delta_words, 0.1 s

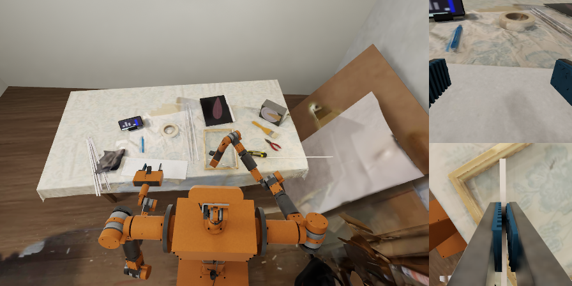R 16 1284 694, -22 97 10, 42 0 91, 3. L -374 1273 647, 1 39 92, 100 -2 0, 88. Camera 1348, 1 84 54, 100 -1 0

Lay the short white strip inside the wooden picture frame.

R right 1 up 1 away 4 cw 1 close 3
